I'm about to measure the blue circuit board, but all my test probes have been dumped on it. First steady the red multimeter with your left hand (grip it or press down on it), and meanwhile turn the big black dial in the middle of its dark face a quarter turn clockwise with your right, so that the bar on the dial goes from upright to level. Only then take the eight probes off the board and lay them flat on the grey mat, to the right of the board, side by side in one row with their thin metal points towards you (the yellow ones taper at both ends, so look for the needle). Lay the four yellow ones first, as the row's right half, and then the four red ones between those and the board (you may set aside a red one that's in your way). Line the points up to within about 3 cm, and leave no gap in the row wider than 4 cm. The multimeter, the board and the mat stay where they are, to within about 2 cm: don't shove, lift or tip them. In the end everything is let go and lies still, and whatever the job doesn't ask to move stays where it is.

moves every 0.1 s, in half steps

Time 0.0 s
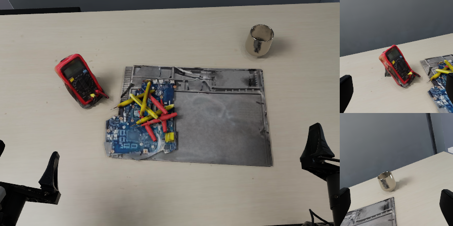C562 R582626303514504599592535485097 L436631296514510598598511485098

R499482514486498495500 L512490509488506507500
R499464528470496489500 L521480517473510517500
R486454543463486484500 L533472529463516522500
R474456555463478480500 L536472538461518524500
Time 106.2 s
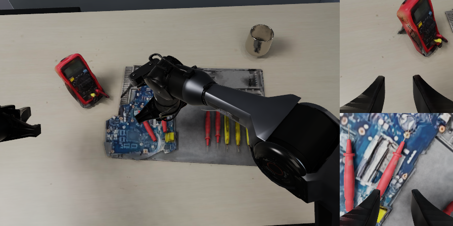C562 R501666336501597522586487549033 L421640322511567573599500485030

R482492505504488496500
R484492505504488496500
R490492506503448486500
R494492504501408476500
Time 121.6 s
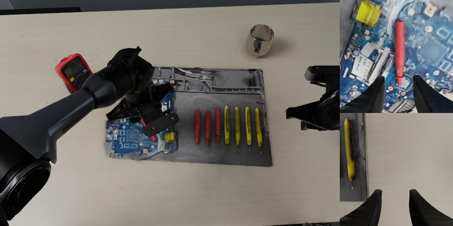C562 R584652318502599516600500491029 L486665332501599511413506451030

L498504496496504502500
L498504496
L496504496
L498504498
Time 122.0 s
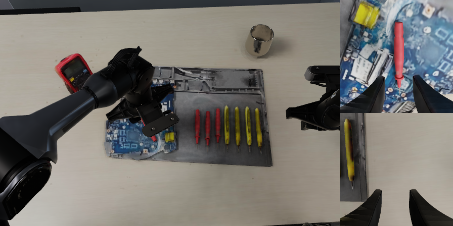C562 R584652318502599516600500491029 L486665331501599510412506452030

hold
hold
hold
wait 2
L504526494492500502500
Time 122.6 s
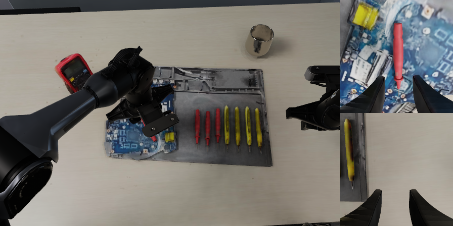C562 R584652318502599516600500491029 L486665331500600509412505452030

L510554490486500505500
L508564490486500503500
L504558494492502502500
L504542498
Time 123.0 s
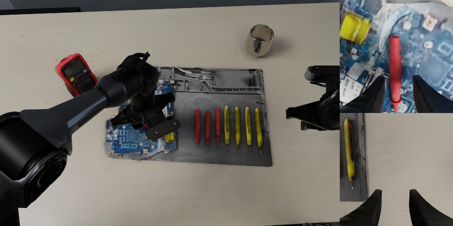C562 R584652318502599516600500491029 L486674330498600501412499452030

L504534500
L502526500
L502520498
L502512498
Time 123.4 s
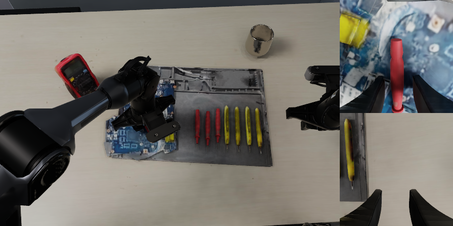C562 R584652318502599516600500491029 L487677330498600502412499452030

L500512496
L502512496
L502510496
L500510496500500500477
L502510496500500500477
L498510494500500502489
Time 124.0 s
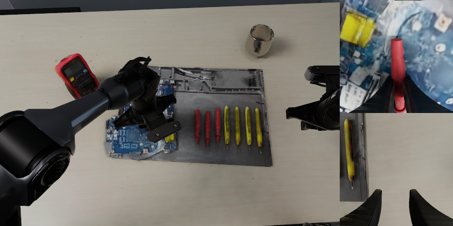C562 R584652318502599516600500491029 L488677331500600504412502452010

L494508494
L494508494
L494508494
L496500494
L496492494
L494470494
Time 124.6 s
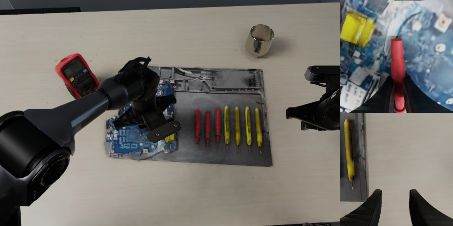C562 R584652318502599516600500491029 L488677331500600504412502452010

L494450494
L496424496506500496500
L502402504517500489500
L504420508517500489500
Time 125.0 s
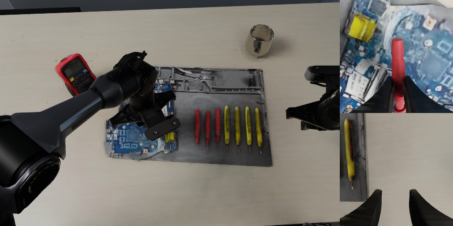C562 R584652318502599516600500491029 L487668330502600506412504453010

L500450506510500494500
L498476504
L496482502
L496482502
L496482504
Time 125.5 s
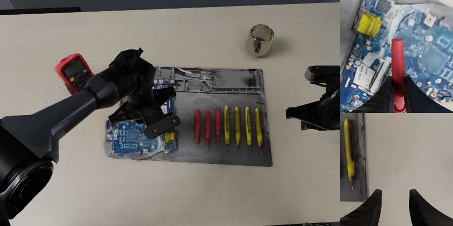C562 R584652318502599516600500491029 L488666330503600508412506453010

L498484502
L498488504
L500492504
L502494504
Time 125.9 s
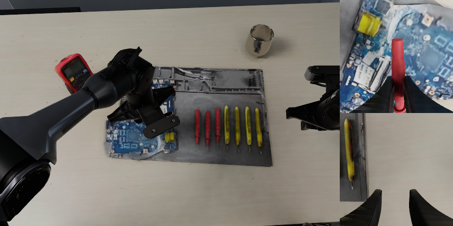C562 R584652318502599516600500491029 L487664330503600508412506453010

L502496504
hold
hold
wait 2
L500500500498454496500
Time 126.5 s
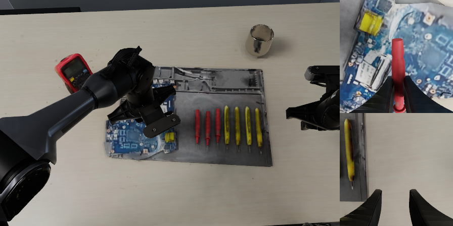C562 R584652318502599516600500491029 L488664330503600509413507451010

L500500500496408490500
L500500500495372488500
L498502500495360486500
L496504498495356486500
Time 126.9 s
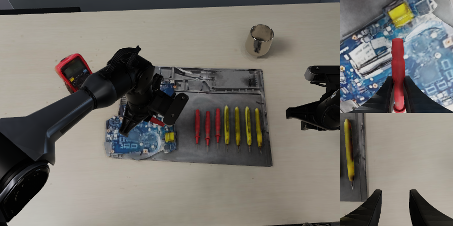C562 R584652318502599516600500491029 L488663330503600509461510408010

L496506498495356486500
L498506498495356486500
L498506498495358486500
L500506498495358486500
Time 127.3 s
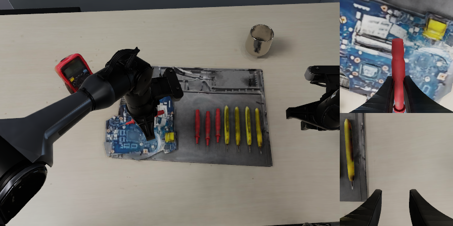C562 R584652318502599516600500491029 L487663330503600509531508405010

L500506498495358486500
L526506499491390484500
L552508500489424481500
L574508501487450479500
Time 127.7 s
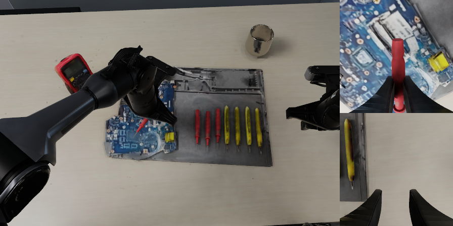C562 R584652318502599516600500491029 L491663331506599509585500447010

L582514498485458477500
L582516498483458477500
L580516498483458477500
L580520500481458479500
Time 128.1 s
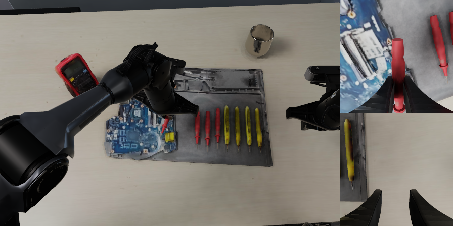C562 R584652318502599516600500491029 L503664331517599505594486468010

L578524500479460479500
L554522496485472485500
L540534494480476491500
L530544495478476495500
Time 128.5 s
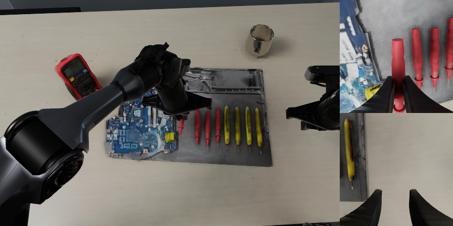C562 R584652318502599516600500491029 L511666332523597500596477484010

L526544495480478497500
L516544493484486499500
L508538494490492502500
L506534496494496502500
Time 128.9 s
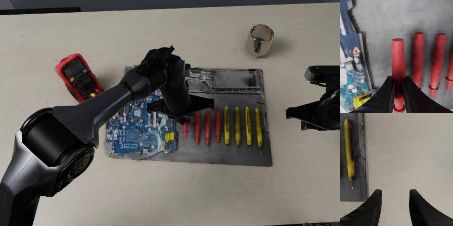C562 R584652318502599516600500491029 L513672331523597494597476494010

L506530496
L508526496
L506528494
L506530496
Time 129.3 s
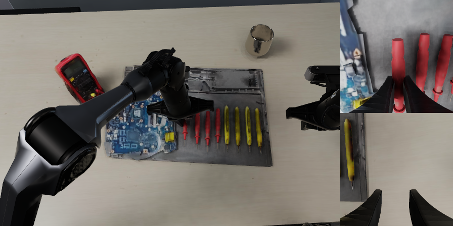C562 R584652318502599516600500491029 L513674331522597494597477495010

L506534496
L508530494
L508524494
L508518494496500500512
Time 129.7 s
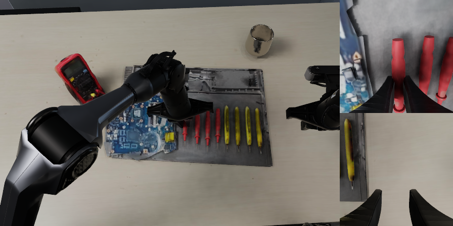C562 R584652318502599516600500491029 L513676331522597493597477496011

L506516494496500500512
L506516496498500500508
L506514496
L506512496
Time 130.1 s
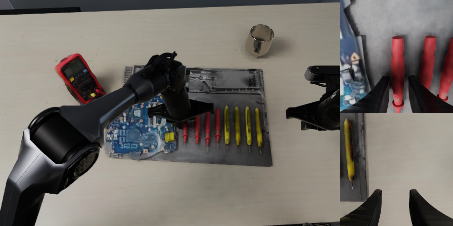C562 R584652318502599516600500491029 L513677331522597493597478496020

L504508498
L504506498
L504506498
L502506498
L502506498
L502506498
L500506498
L500506498
L500506498
L500476498504502498500
L500446498508504496500
L496420498516512497509
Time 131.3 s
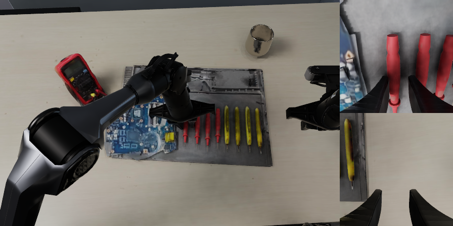C562 R584652318502599516600500491029 L514675330524597494597476495022

L492396502526520499509
L468398495534526502505
L451408486536528504500
L431430477538528504500
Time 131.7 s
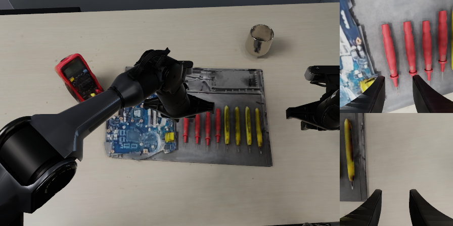C562 R584652318502599516600500491029 L510662328524597506595478479029

L423444479540528502500
L419452478542528502500
L417456478542528502500
L442464491532520501500
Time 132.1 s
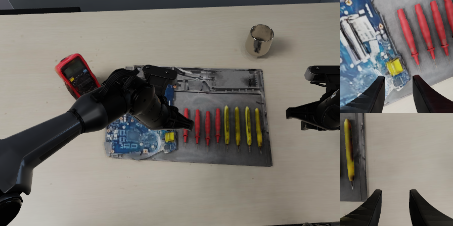C562 R584652318502599516600500491029 L500658323525595519591483463029

L446466494530516501500
L446466496528514503500
L442466493528514503500
L458470500520510503500
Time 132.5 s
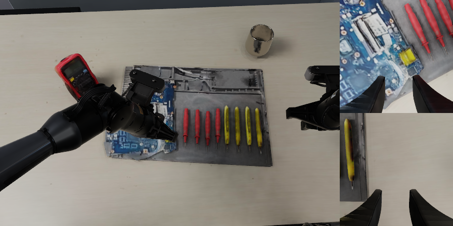C562 R584652318502599516600500491029 L492654319527592529587490452029

L464474500518508503500
L466476500518508503500
L466476500518508503500
L468476503516506503500
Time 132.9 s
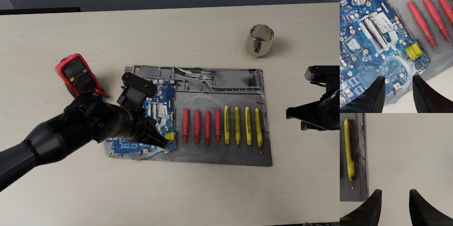C562 R584652318502599516600500491029 L488653318527590534585494447029

L472476503514504503500
L472478503514504503500
L472478503514504501500
L472480503514504501500
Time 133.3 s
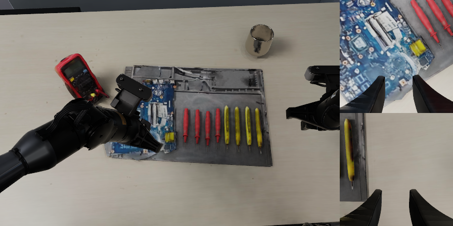C562 R584652318502599516600500491029 L485652317527589537583497445029

L480480505512504501500
L484482507508502500500
L488482509506500500500
L488484507506500500500
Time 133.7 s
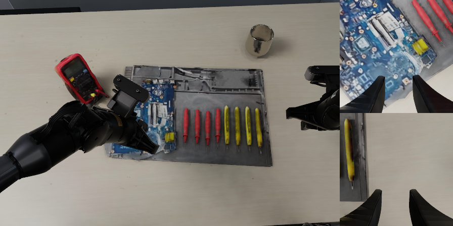C562 R584652318502599516600500491029 L484652317528588538582499444029

L490484508506500500500
L490484508
L492488506
L494492504
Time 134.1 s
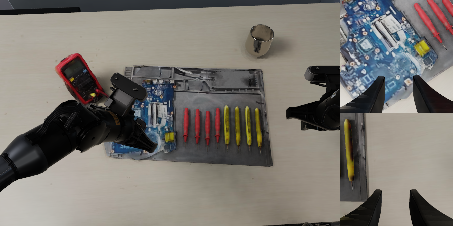C562 R584652318502599516600500491029 L483650318528587540583499444029

L496496502
hold
hold
hold
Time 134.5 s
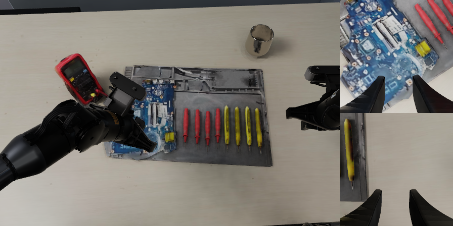C562 R584652318502599516600500491029 L483650318528587540583500444029

hold
hold
hold
hold
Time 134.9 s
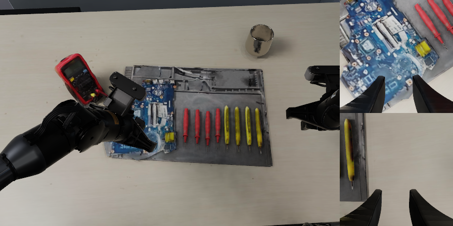C562 R584652318502599516600500491029 L483650318528587540583500444029

hold
hold
hold
hold
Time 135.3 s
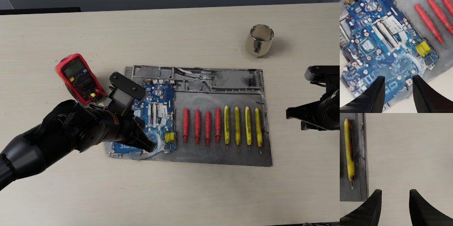C562 R584652318502599516600500491029 L483650318528587540583500444029

done
